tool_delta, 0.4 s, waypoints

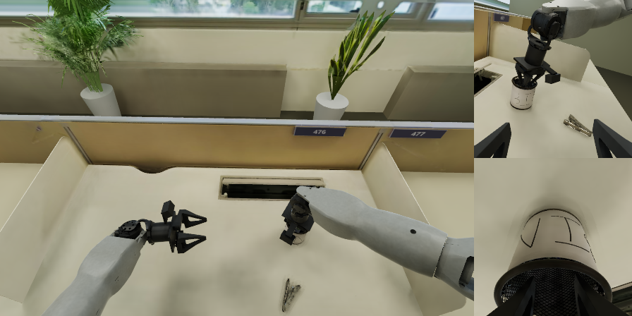R 220 796 422, 10 99 12, -82 1 57, 34. L -105 658 336, 100 -1 8, 8 -25 -96, 71. Base. Camera 886, 0 72 69, 100 0 0

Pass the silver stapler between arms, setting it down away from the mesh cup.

R518493448497500499530 L500500500500500500501 B500500500
